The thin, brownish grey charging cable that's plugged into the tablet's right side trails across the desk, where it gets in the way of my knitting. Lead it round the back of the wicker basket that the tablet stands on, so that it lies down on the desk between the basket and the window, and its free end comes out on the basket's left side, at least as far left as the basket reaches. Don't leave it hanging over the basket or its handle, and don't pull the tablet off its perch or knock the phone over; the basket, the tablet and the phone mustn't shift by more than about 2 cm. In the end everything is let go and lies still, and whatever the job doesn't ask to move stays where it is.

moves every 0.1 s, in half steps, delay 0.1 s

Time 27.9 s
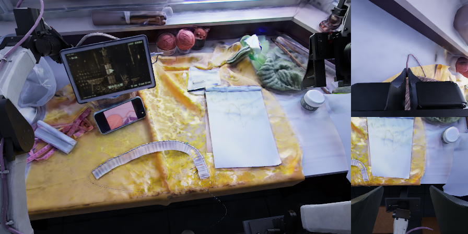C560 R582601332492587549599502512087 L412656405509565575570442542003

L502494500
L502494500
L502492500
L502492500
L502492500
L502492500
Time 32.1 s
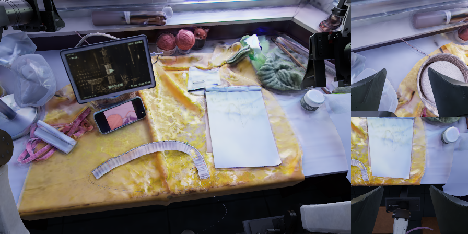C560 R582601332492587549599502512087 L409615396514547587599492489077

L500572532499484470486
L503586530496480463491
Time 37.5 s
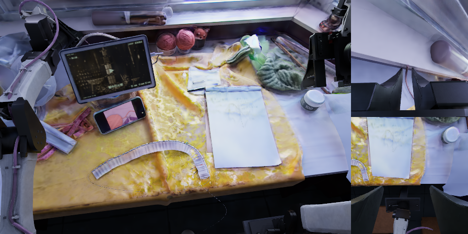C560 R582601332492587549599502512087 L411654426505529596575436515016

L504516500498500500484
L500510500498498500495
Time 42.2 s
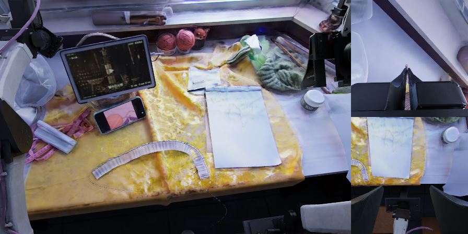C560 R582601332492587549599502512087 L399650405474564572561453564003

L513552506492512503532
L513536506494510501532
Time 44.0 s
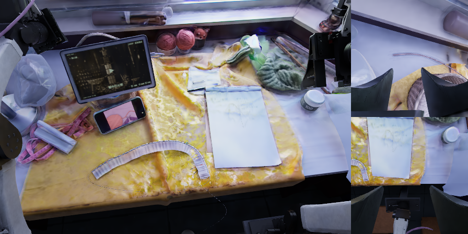C560 R582601332492587549599502512087 L405637400494559581593474526056

L521404470515546528507
L522402468515548528510
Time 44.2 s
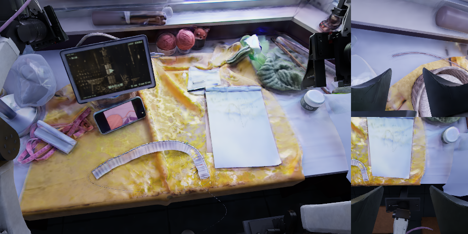C560 R582601332492587549599502512087 L406633399499556583597479515062

L518406466513546528507
L511424475512534519500
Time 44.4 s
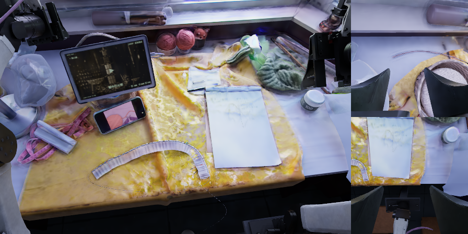C560 R582601332492587549599502512087 L408630396506556582599485503068

L504432486515520512500
L497434490513510506500
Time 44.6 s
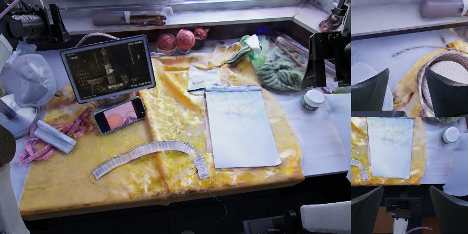C560 R582601332492587549599502512087 L410629396510557582599489496069

L493436489514504504500
L491434489514500502500
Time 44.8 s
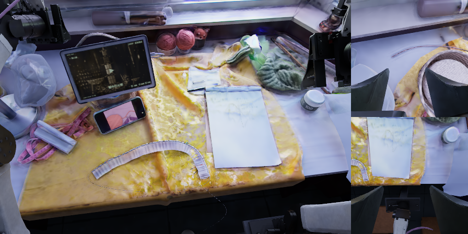C560 R582601332492587549599502512087 L410629396511557582599490494069

L491436489512500501500
L493446489510498501500
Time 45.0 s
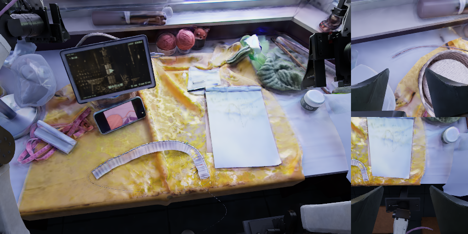C560 R582601332492587549599502512087 L409625395511554583599490493069

L497468494506500501500
L500494498
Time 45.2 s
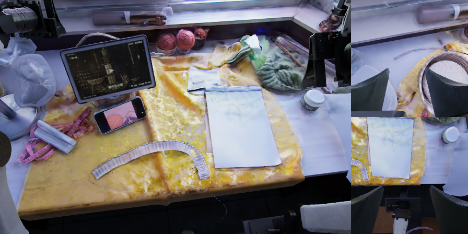C560 R582601332492587549599502512087 L409620394510551585599491493069

L500508502
L500510502
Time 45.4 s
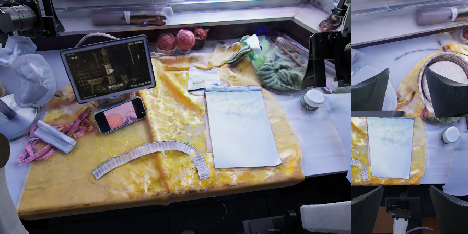C560 R582601332492587549599502512087 L409620394511551585599491493069

L500510502
L500510502
L500510502
L500510502
L500510502
L500508502
L500508502
L500508502
L500508502
L500508502
L500508502
L500508502
L500508502
L500508502
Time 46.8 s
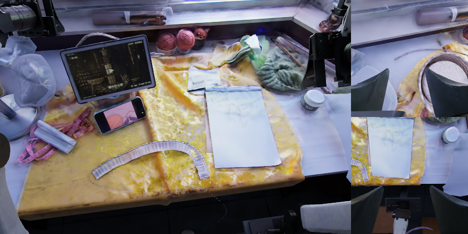C560 R582601332492587549599502512087 L409620394511551585599491493069

L500504502
hold
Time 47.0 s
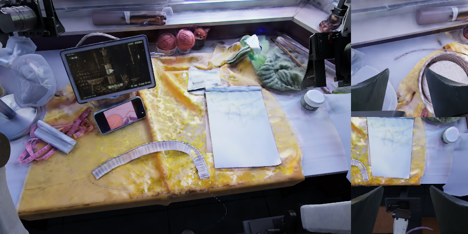C560 R582601332492587549599502512087 L409621394511552585599491493069

hold
hold
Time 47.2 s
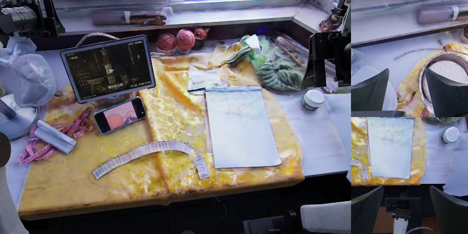C560 R582601332492587549599502512087 L409621395511552585599491493069

done
